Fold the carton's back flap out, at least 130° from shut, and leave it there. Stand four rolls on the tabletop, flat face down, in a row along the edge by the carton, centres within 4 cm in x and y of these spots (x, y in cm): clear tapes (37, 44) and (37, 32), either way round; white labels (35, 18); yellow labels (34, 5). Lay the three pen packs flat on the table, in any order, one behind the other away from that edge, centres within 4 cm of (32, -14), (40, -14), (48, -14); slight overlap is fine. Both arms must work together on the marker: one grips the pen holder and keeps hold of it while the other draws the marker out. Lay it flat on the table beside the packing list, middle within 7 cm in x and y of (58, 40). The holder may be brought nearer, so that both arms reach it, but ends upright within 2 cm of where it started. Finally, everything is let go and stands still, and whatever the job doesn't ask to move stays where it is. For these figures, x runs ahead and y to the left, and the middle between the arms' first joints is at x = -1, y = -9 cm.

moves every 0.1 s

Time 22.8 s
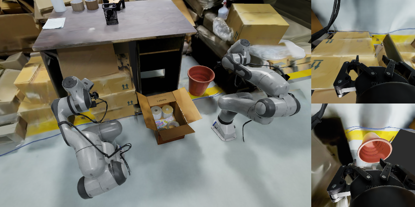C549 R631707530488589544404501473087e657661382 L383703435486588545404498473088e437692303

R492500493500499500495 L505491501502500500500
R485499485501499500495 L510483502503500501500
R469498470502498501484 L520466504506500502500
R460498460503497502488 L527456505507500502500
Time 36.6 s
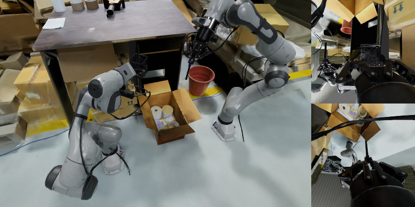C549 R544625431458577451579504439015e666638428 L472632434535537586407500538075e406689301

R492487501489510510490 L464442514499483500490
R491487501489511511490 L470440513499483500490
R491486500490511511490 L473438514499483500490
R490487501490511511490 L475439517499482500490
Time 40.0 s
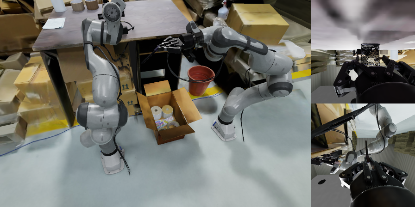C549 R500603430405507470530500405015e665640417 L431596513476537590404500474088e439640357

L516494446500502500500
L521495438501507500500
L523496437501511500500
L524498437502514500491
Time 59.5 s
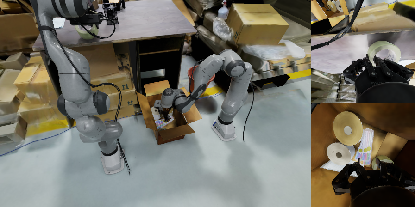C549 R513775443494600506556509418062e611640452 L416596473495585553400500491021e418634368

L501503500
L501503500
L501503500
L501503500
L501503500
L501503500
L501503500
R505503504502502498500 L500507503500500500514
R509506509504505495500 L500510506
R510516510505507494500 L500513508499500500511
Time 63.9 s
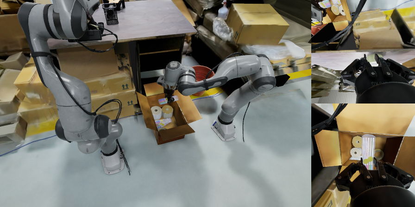C549 R521713445495599513532514406042e643636421 L424596442493580560401502487038e423643341

R532427498498506512490 L525540495494494497500
R535430498498505514490 L526542494494493497500
R537431498497505515490 L528545494493492497505
R537431499497505515490 L529546493493492497505
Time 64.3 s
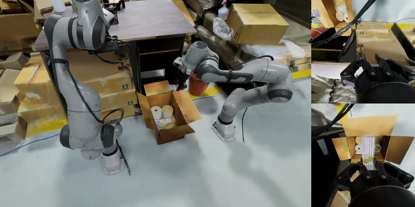C549 R535682445475596512519517403042e665644408 L436615440491586550403504475042e428648334

R534430501497504515490 L528547493493493496506
R532429503497504516490 L528546493493493496500
R528428505496504516490 L528547493493492497500
R525427507496505516490 L529547494493492497500
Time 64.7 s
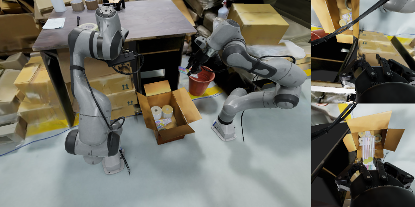C549 R548651448453588511508516402042e677651404 L448634437491592538407506464047e433653329

R521426510496504517490 L529547495494491497500
R520426512496504517490 L528546497494491496500
R517426515495504517490 L528547499495490496506
R514424515496503517490 L527548501495489496506
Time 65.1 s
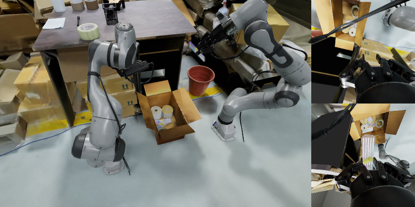C549 R556618455432573510497511401042e679651407 L461654435491596527414506450051e438657326

R511424517495503518490 L527548503495488497505
R511424518495503518490 L527547505495488497500
R503430528496502517490 L526547508496487497500
R495435538496502515490 L525548508496486497500e523513501
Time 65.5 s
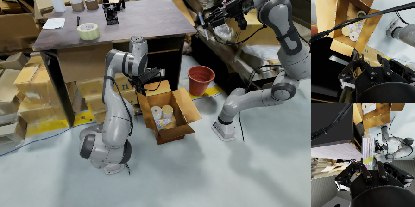C549 R559587467416554511489502401042e674645414 L473675437492598517426505433054e445661326

R476462554497501509490 L525548510497484498500e525513504
R465484561499500504490 L524547514497483498500
R458498563 L524547516497483498500
R461499560 L523546517497483498500
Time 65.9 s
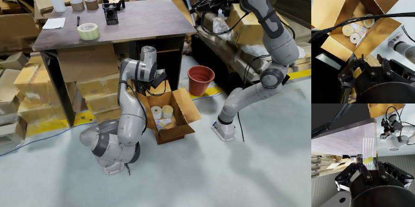C549 R543582495414549511487499401042e660636429 L483695442491599509445503416054e455665329

R466503554500498499490 L523546519498482499500
R467505552500498498490 L523546519498481499500
R469508547500499497490 L522547519498481498500
R472509545500499497490 L522547520498481498500
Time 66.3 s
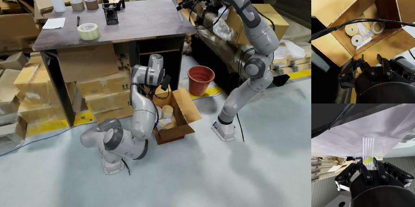C549 R529587518416553510487499401042e644633444 L493715450492600502472500404054e465668336

R474511536500499497490 L521547520498481499500
R473512531500499497490 L521547519498481499500
R475516515 L517549517499480499500
R477520506 L512551515500478500500
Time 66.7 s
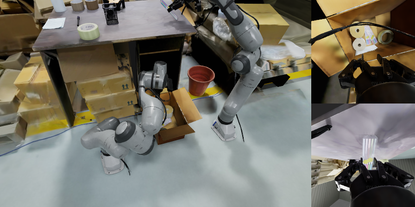C549 R517594530418557510488499401042e632635454 L501735457494600497503497400054e474672344

R480519500 L508552513502477501500
R479519499 L506553511502477501500
R479518500 L502551508502481501500
R479517501 L500548507502484501500
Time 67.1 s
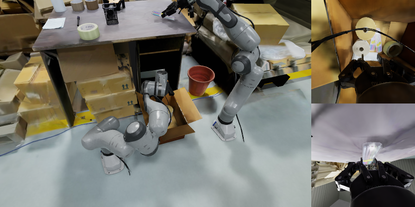C549 R508603530418557510488499401042e631635453 L503757461494600496534498406054e481681347

R485512500 L499541505502489500500
R490508499 L498537503502493500500
R497502498501499501516 L497526502502496500500
R500500498501499500516 L497519501
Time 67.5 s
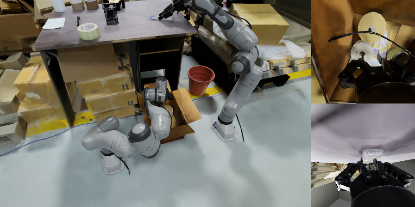C549 R504606531418556510488500401044e630635453 L503771462494600497543499410054e484687348

R501500498500499500516 L498509501
R501499498500500500512 L497503502
R501498498 L497499502
R501498498 L498500501
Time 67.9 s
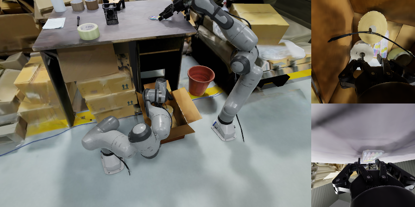C549 R504607531418557510488500401058e630635453 L503773462495600497543500410054e484688348

R501498498 L498500501
R501499499 L498500500
hold
hold
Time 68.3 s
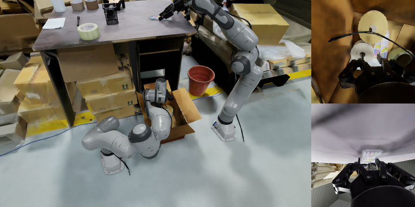C549 R504606531418556510488500401058e630635453 L503773462494600497543500410054e484688348

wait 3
L499503500
L498505499
L498507499
L499507499
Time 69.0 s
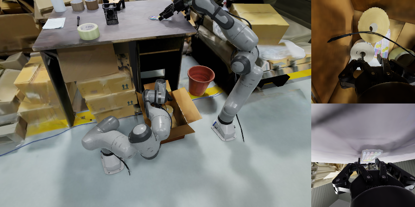C549 R504606531418556510488500401058e630635453 L502774462494600497543500410054e484688347

L500507500
L501507500
L501507500
L500508501
